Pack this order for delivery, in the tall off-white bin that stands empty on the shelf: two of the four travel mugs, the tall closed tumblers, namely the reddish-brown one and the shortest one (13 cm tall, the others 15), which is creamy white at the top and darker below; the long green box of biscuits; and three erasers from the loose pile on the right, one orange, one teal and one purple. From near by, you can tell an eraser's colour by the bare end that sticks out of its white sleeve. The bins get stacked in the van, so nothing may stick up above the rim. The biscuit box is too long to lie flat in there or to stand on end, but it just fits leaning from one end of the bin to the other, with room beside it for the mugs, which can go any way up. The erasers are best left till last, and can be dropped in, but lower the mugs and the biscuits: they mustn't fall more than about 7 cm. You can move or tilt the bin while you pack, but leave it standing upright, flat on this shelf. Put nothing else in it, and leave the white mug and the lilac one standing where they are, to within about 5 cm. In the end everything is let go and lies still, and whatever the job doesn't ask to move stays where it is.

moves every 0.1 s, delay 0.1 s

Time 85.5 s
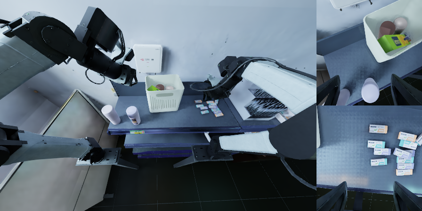C552 R582600341500597524598495520068 L468562336523579557593501462071

R514533488497493504500
R510529488497493504500
R505525491498494504500
R502524494498495504500
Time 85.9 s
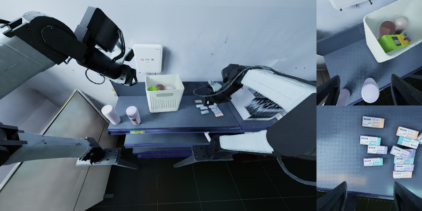C552 R588608340499597523597495523068 L468562336523579557593501462071

R500522494498496505500
R498522494497497505500
R497520493497497505500
R497519493497497505500
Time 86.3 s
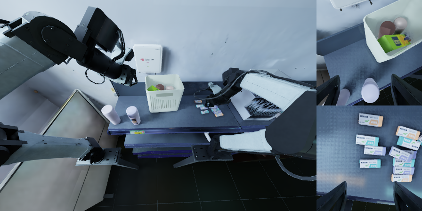C552 R589612340499597523597495525068 L468562336523579557593501462071

R497518493497498505500
R497518494497498505500
R497518494497498505500
R496516493497498505500
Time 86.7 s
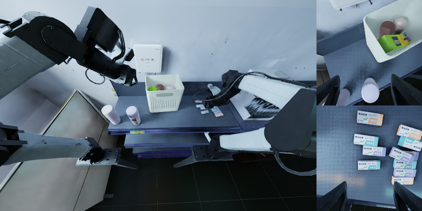C552 R590615341499597523597495525068 L468562336523579557593501462071

R495513492497498505500
R495511492498498505500
R495510493498498505500
R494510493498499505500
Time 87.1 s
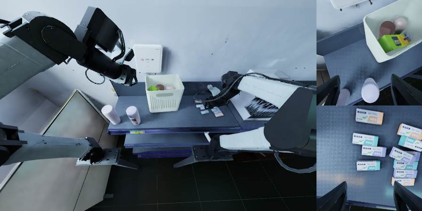C552 R591616341499597522597495526068 L468562336523579557593501462071

R494509493498499505500
R495507495498499504500
R497503497499499503500
R498502499
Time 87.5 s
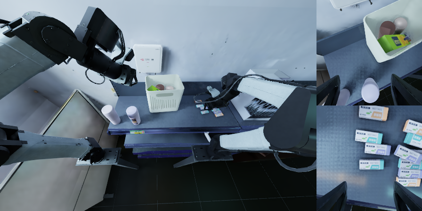C552 R589618339495598521596499526068 L468562336523579557593501462071

R499502499
hold
hold
hold
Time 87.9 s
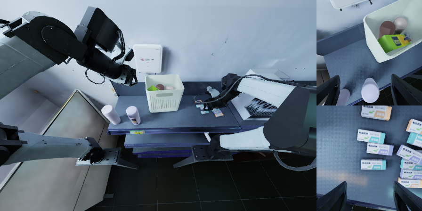C552 R589618339494598521596500527068 L468562336523579557593501462071

hold
R502512502
R503523504500501500500
R502521501
R501520499
R502517503
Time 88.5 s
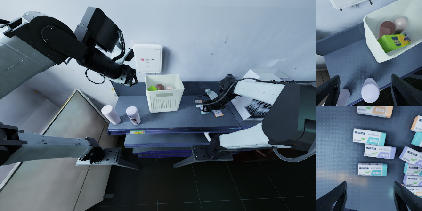C552 R590625340494598521597500526068 L468562336523579557593501462071

R501518502
R501514500
R500511501
R500509502
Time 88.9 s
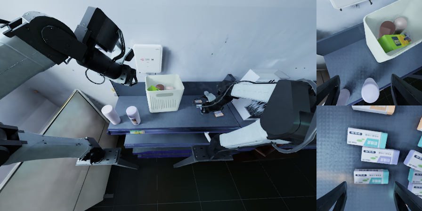C552 R590631341494598521597500526068 L468562336523579557593501462071

R500509501
R500509501
R500508501
R500508501
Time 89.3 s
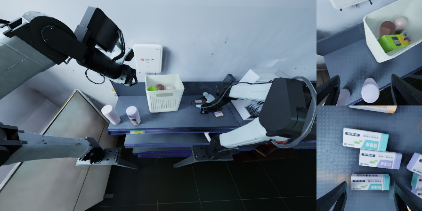C552 R590634342494598521597500526068 L468562336523579557593501462071

R500506501
R500503500
hold
hold
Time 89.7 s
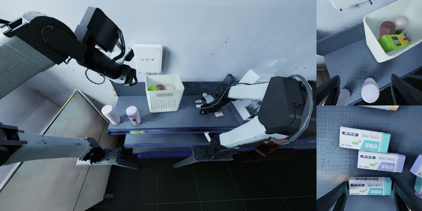C552 R590635342494598520597500526068 L468562336523579557593501462071

hold
R500500501500501500474
R500500501500501500474
R500500501500501500488
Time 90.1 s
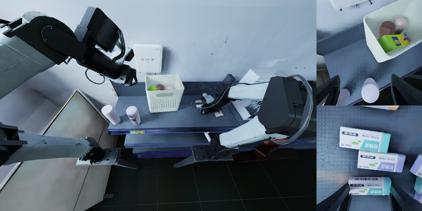C552 R590635342494598520597500526052 L468562336523579557593501462071

R500500501500501500491
R500500500500501500491
R500500500500500500491
R501485506503500499490
R502469512506500498490
R499451515507499498490
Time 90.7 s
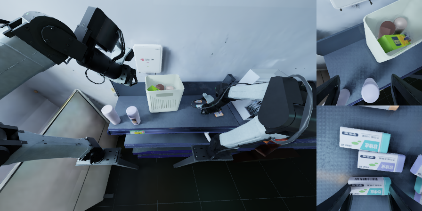C552 R590634341494598519597501526052 L468562336523579557593501462071

R497436520509498498490
R494425523509499497490
R490421523507500497490
R484423523506501498490
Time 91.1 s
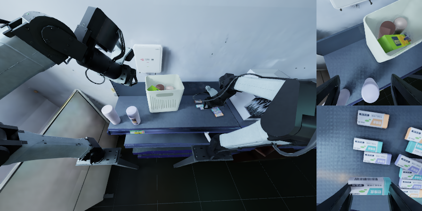C552 R588615344493598520596501527052 L468562336523579557593501462071

R480428522505502499490
R472434519505502500490
R467439517504502500490
R459444515506501500490
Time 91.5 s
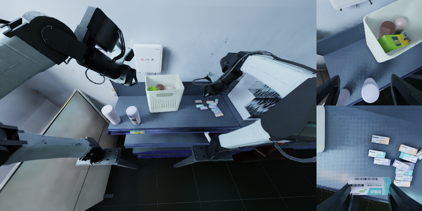C552 R578594350491597522596502529052 L468562336523579557593501462071

R455446514507502501490
R457457510507502501490
R462466508507503501490
R465472505506503500490
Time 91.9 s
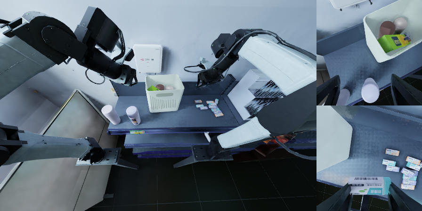C552 R562581353488595528595503532052 L468562336523579557593501462071

R477478503505503499490
R476480504506503499490
R472481504506503499490
R464479505507502499490
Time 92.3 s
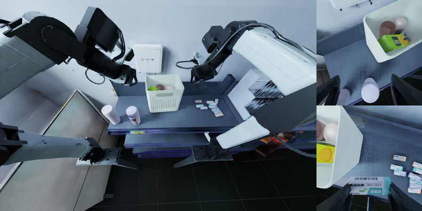C552 R552576354486594531594503533052 L468562336523579557593501462071

R475482504506503499490
R476486506506504499490
R472488509506505499490
R463489510507504500490
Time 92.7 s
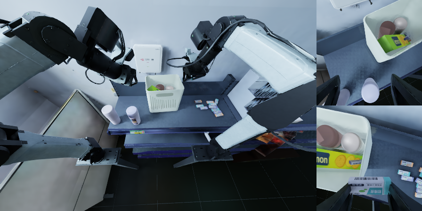C552 R541574355486593534594502533052 L468562336523579557593501462071

R476490509506505500490
R476492509506506500490
R475493510506506499490
R470495510505506499490
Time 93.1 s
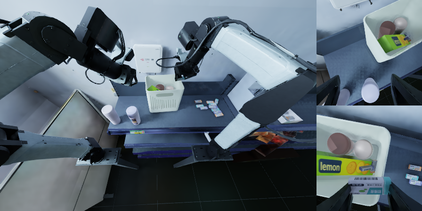C552 R530574357486592536595502531052 L468562336523579557593501462071

R476496510505506499490
R482495509505506500490
R486493508505505500490
R487493508505504500490
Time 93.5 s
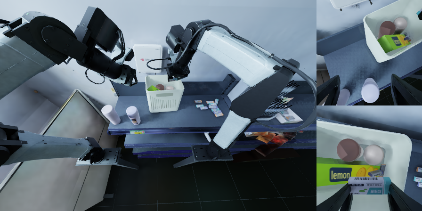C552 R523577358488593536596502528052 L468562336523579557593501462071

R488493507505504500490
R490493506505503499490
R491492506505503499490
R492492506505503500490
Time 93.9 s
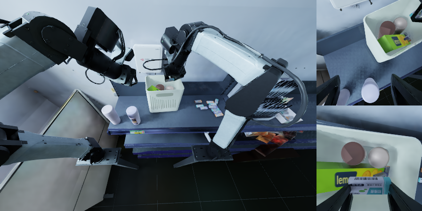C552 R519578359489593536597501526052 L468562336523579557593501462071

R492493506505503500490
R493492506504502499490
R494491506505502499490
R498491504505501499490
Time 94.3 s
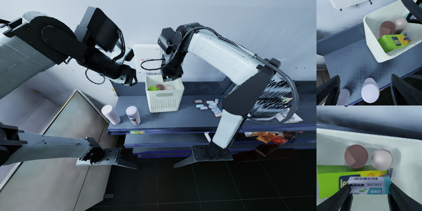C552 R516579360489592537597502524052 L468562336523579557593501462071

R500491502504501499490
R501491502504501499490
R501491502504501499490
R501491502504501499490
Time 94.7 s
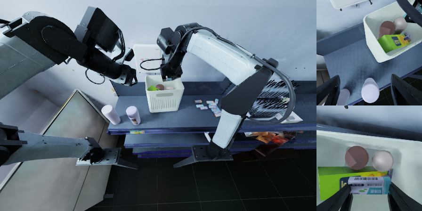C552 R516578361490592538597501524052 L468562336523579557593501462071

R501493501
R501495500
R501497500
R500498499
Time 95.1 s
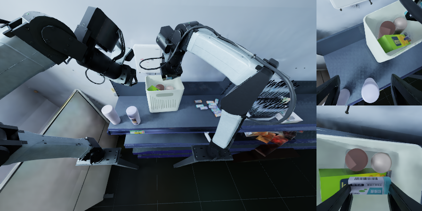C552 R516577361491591541597500523052 L468562336523579557593501462071

hold
hold
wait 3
R503490495501500502539
R506480491502499503539
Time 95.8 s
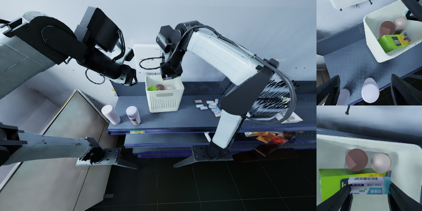C552 R516577361491591540597499523068 L468562336523579557593501462071

R510463485505499504522
R512448481508499507500
R512442480510500508500
R513447482509500508500
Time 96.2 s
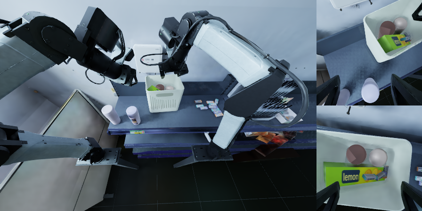C552 R520566356488589544597502524090 L468562336523579557593501462071

R508467489506500505500
R505484495503500503500
R502495498
R502498499
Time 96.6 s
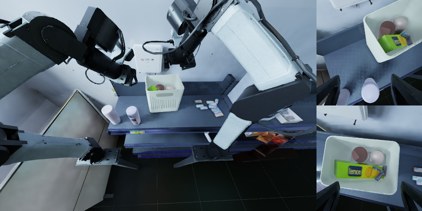C552 R521558353484586548597505524090 L468562336523579557593501462071

R502498499
R502498498
R502498499
R501498499
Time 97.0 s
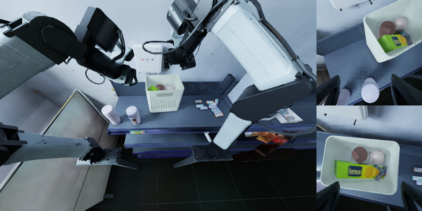C552 R522558353484586548597505524090 L468562336523579557593501462071

R501499499
hold
hold
hold
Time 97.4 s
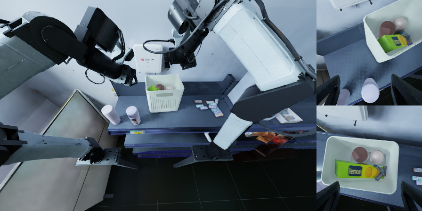C552 R522557353483586549597505524090 L468562336523579557593501462071

hold
R499502500
R499502500
hold
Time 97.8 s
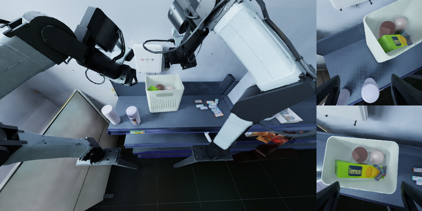C552 R522557353483586549597505524090 L468562336523579557593501462071

hold
hold
hold
hold
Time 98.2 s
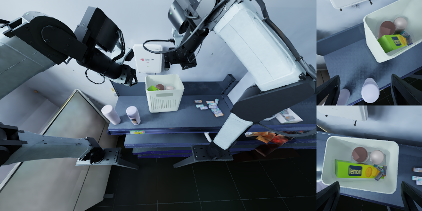C552 R522557353484586549597505524090 L468562336523579557593501462071

hold
hold
hold
hold
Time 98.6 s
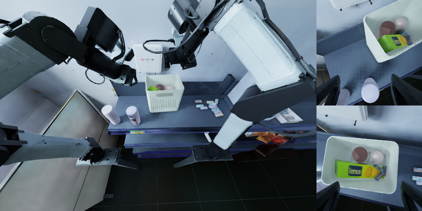C552 R522557353484586549597505524090 L468562336523579557593501462071

done
